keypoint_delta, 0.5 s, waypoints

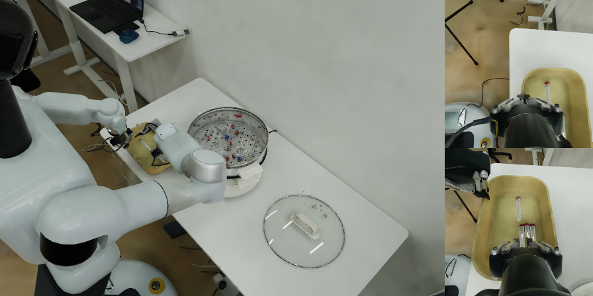R -268 1131 930, -29 85 43, 77 -5 63, 18. L -403 1106 948, -6 96 29, 75 -15 64, 4. Camera 1153, 0 76 65, 100 0 0

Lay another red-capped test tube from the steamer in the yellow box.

R520382475519505507488486516 L500500500497501497503499503
